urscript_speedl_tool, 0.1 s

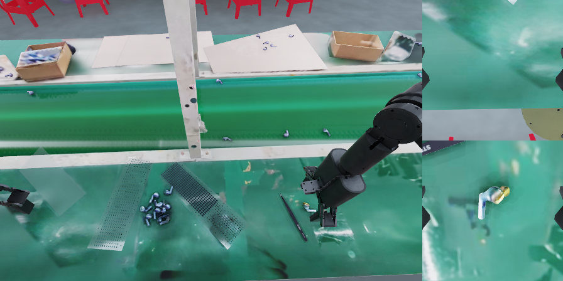R 266 568 194, 0 100 0, -1 0 100, 78. L -468 480 149, -2 100 -6, 100 2 -1, 78. Base. Camera 613, -1 81 58, 100 1 0

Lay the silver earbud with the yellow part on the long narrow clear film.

speedl(in_tool([0.000, 0.000, 0.000, 0.00, 0.00, 0.00]), a=5) # right
rq_move(7) # right
speedl(in_tool([0.000, 0.000, 0.000, 0.00, 0.00, 0.00]), a=5) # left
rq_move(4) # left
set_base([0.000, 0.000, 0.00])
